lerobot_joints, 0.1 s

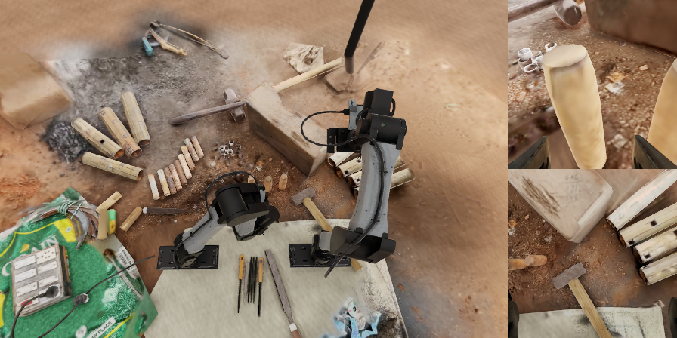R joints -13 76 98 -85 -5 -10, 268 -279 403, 45 -2 -89, -4 -100 0, 98. L joints -67 131 30 61 -64 -31, 264 -3 73, 96 5 -28, 2 -99 -10, 53. Camera -158 -1 1064, 46 0 -89, -2 -100 0
{"right_j1.pos": -13.5, "right_j2.pos": 76.4, "right_j3.pos": 97.9, "right_j4.pos": -85.1, "right_j5.pos": -5.0, "right_j6.pos": -10.4, "right_grip.pos": 100, "left_j1.pos": -66.8, "left_j2.pos": 130.7, "left_j3.pos": 29.7, "left_j4.pos": 60.8, "left_j5.pos": -64.0, "left_j6.pos": -31.0, "left_grip.pos": 54}

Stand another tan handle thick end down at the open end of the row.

{"right_j1.pos": -13.5, "right_j2.pos": 76.4, "right_j3.pos": 97.9, "right_j4.pos": -85.1, "right_j5.pos": -5.0, "right_j6.pos": -10.4, "right_grip.pos": 100, "left_j1.pos": -70.7, "left_j2.pos": 112.6, "left_j3.pos": 27.7, "left_j4.pos": 41.8, "left_j5.pos": -69.2, "left_j6.pos": -39.0, "left_grip.pos": 54}
